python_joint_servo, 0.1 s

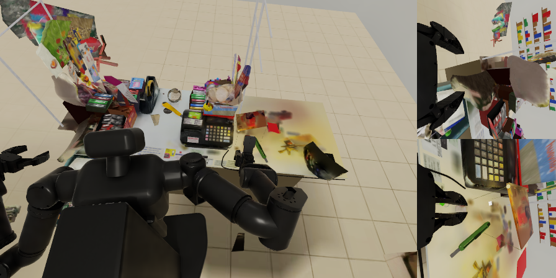R joints 115 -33 -72 -149 -88 2 -14, 223 -481 11, 70 -17 -70, -26 -96 -3, 19. L joints 37 29 82 -149 34 70 -64, 271 456 130, 78 -27 -57, -34 -94 -3, 105. Camera -294 -229 943, 55 -8 -83, -12 -99 2
right.servo_j([2.014, -0.574, -1.262, -2.608, -1.530, 0.043, -0.240])
right.gripper.move(0.019)
left.servo_j([0.644, 0.498, 1.437, -2.598, 0.585, 1.222, -1.122])
left.gripper.move(0.105)

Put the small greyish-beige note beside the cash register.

right.servo_j([2.021, -0.543, -1.284, -2.611, -1.523, 0.048, -0.195])
right.gripper.move(0.012)
